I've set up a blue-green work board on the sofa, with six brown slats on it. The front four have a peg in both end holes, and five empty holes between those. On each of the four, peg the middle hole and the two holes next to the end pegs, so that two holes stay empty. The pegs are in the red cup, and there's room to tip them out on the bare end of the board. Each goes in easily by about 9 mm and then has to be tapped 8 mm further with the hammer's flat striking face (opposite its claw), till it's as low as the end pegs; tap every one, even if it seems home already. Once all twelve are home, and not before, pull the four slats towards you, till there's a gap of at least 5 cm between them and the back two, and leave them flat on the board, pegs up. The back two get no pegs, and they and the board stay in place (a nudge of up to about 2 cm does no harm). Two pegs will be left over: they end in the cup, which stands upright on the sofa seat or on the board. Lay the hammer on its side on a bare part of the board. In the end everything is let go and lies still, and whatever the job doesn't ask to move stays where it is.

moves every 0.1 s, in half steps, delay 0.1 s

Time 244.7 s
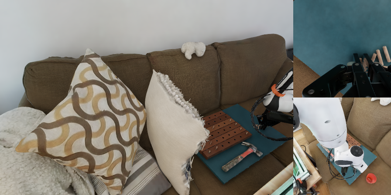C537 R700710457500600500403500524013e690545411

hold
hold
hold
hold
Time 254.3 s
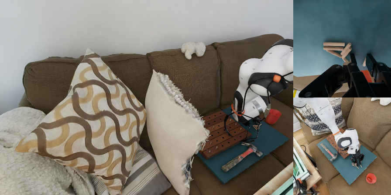C537 R696709470557582508482503598024e621573398

R507504527506500501500
R507504527506500501500
R507504527
R507502527
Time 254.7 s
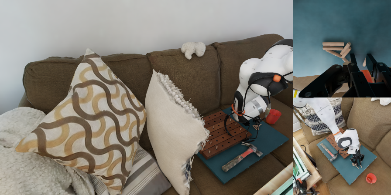C537 R696709470557582508482502598024e622573398

R507502527
R507502527
R507502525
R504502522
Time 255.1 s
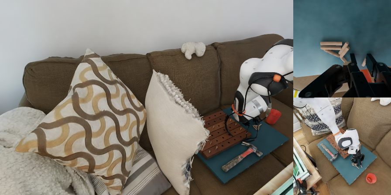C537 R697709472557582509483502598024e623573399

R503502516
R500502512
R499502508
R497502505
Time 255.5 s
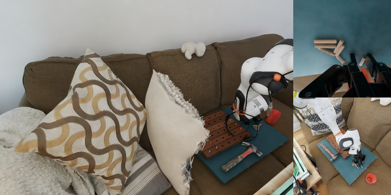C537 R697709473557582509483501598024e624573400

R496502503
R496502503
hold
hold
